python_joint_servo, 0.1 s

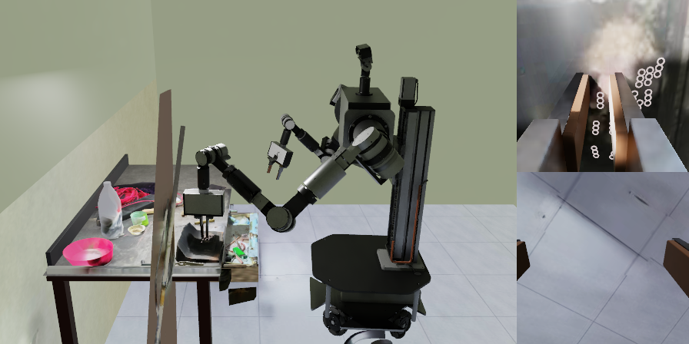R joints 114 -62 -92 -115 33 118 -26, 466 -462 -77, 28 1 -96, 64 -75 18, 74. L joints -136 -75 120 -86 -35 119 58, 677 469 28, 2 0 -100, -100 -1 -2, 10. Torso joints 378. Base. Camera 360 2108 873, 7 -94 -34, -100 -7 0
right.servo_j([1.997, -1.080, -1.604, -2.002, 0.578, 2.064, -0.458])
right.gripper.move(0.074)
left.servo_j([-2.381, -1.317, 2.086, -1.498, -0.611, 2.076, 1.017])
left.gripper.move(0.010)
torso.move(0.378)
base.move(0.000, 0.000, 0.000)

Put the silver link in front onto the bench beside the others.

left.servo_j([-2.381, -1.317, 2.087, -1.501, -0.613, 2.079, 1.020])
left.gripper.move(0.001)
